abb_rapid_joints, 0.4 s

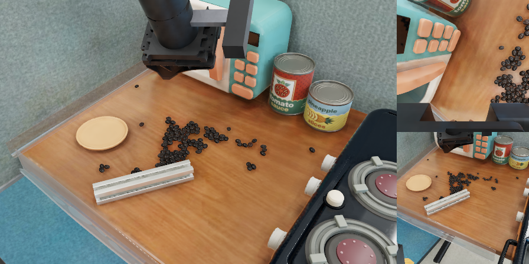R joints 12 105 77 -34 0 76, 417 136 82, 45 10 -89, -79 -43 -45, 21. Camera 51 -240 393, 58 49 -65, 64 -77 -1
MoveAbsJ [12.4,105.4,76.8,-33.9,-0.1,75.6], vmax, fine, tool0;
g_MoveTo 21.3;

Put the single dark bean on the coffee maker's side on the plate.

MoveAbsJ [17.6,112.6,85.3,-52.3,6.9,72.4], vmax, fine, tool0;
g_MoveTo 20.9;
